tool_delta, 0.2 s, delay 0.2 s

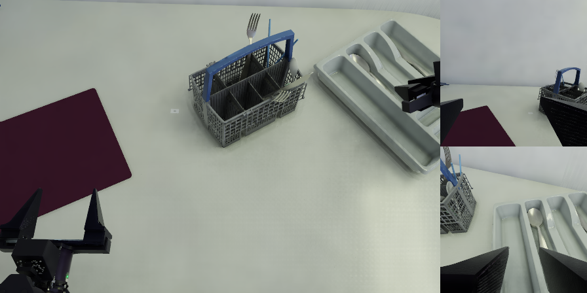R 408 691 507, -36 65 67, 89 3 45, 35. L -241 619 227, 2 3 100, 100 -4 -2, 88. Camera 833, 1 89 46, 100 -2 0

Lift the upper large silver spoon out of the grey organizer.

R507534547510486497495
